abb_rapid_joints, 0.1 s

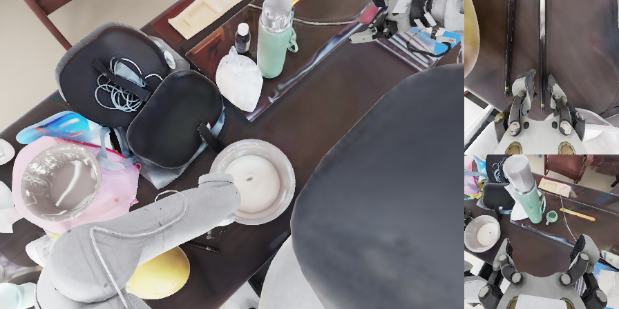R joints -103 -51 146 -122 -11 -29 80, 352 -442 321, 75 31 -59, 38 -93 -2, 121. L joints -8 -85 48 -99 -147 23 55, 299 122 20, 12 28 -95, 77 -63 -9, 22. Camera 196 79 945, 17 -16 -97, -68 -74 0
T_ROB_R: MoveAbsJ [-103.3,-50.9,145.8,-121.6,-11.2,-28.6,80.3], vmax, fine, tool0;
T_ROB_R: g_MoveTo 120.6;
T_ROB_L: MoveAbsJ [-8.4,-84.8,48.2,-99.3,-147.5,23.2,54.8], vmax, fine, tool0;
T_ROB_L: g_MoveTo 22.5;

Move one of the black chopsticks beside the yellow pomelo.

T_ROB_L: MoveAbsJ [-7.8,-85.1,48.4,-98.6,-147.1,23.1,54.6], vmax, fine, tool0;
T_ROB_L: g_MoveTo 21.7;
